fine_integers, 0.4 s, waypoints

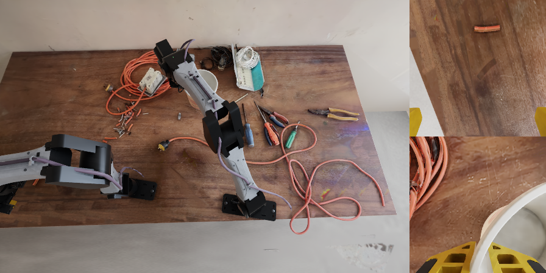R 432 78 120, 42 -6 -91, -2 -100 6, 7. L -55 502 181, 4 33 -94, 99 -11 0, 94. Camera -46 -70 826, 35 5 -94, 16 -99 0
43159,7837,11954,30104,-86,6643,667,-5510,50221,18053,-21605,-19298,-3662,9400

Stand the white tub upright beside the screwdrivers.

43993,8117,10277,29748,-388,7313,0,-5478,50233,18089,-21643,-19352,-3657,9400
